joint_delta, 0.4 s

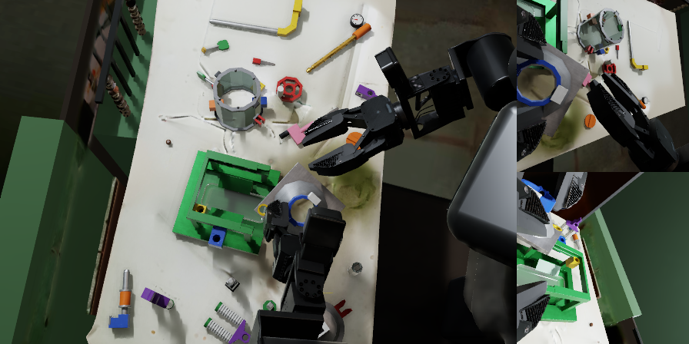R joints 54 -22 -10 -152 -46 26 7, 297 -131 191, 79 52 -32, 34 -81 -48, 53. L joints -58 59 -72 -144 55 47 -9, 285 -28 197, 12 -74 -66, -99 -6 -11, 52. Camera 304 198 1105, 8 -29 -96, -97 -26 0

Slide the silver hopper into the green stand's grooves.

R512492502512411532546486 L601662480474405270522483
